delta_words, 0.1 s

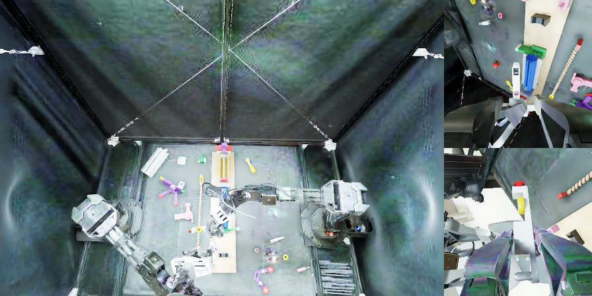R -22 967 153, -63 65 -42, 44 75 50, 22. L -38 956 75, 45 74 50, -86 51 1, 40. Camera 1216, 2 89 45, 100 -2 0

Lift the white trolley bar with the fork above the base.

R right 16 down 4 near 3 tipaway 0 close 22 L right 4 up 13 away 13 ccw 1 tipright 2 open 1
